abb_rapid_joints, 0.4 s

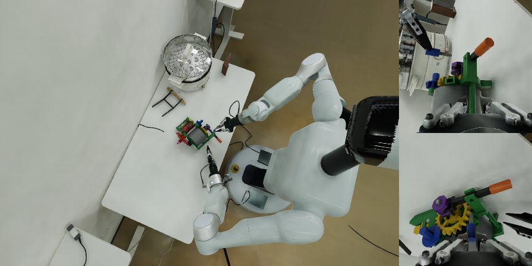R joints -41 29 -27 124 -114 32 -26, 417 -99 131, 57 40 -72, -56 83 1, 13. L joints -15 -59 123 -95 -6 7 -52, 420 2 62, 51 -79 -34, -36 16 -92, 20. Camera 390 213 1336, 9 -21 -97, -93 -37 0
T_ROB_R: MoveAbsJ [-41.3,28.8,-26.9,124.5,-113.9,31.8,-26.2], vmax, fine, tool0;
T_ROB_R: g_MoveTo 13.2;
T_ROB_L: MoveAbsJ [-15.0,-58.9,123.3,-95.1,-5.6,6.7,-51.6], vmax, fine, tool0;
T_ROB_L: g_MoveTo 19.6;

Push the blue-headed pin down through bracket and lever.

T_ROB_R: MoveAbsJ [-38.9,28.7,-31.5,122.8,-115.6,28.8,-25.4], vmax, fine, tool0;
T_ROB_R: g_MoveTo 0.0;
T_ROB_L: g_MoveTo 18.2;
